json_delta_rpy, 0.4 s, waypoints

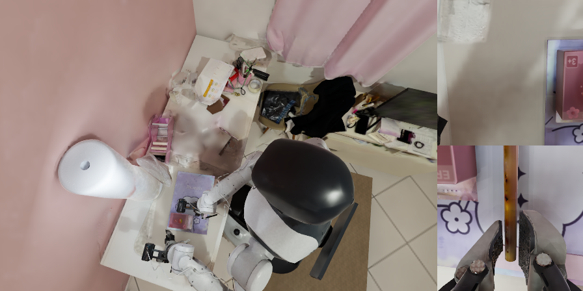R 298 233 49, 22 32 -92, 50 -85 -17, 12. L 309 457 150, 47 27 -84, 47 -88 -2, 119. Camera 202 148 1249, 17 -24 -96, -80 -60 0

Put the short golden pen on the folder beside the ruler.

{"right": {"position": {"x": -2.8, "y": 5.7, "z": -17.3}, "rotation": {"roll": 0.0, "pitch": 0.5, "yaw": -0.1}, "grip": 0.00}, "left": {"position": {"x": -0.2, "y": 0.2, "z": -0.1}}}
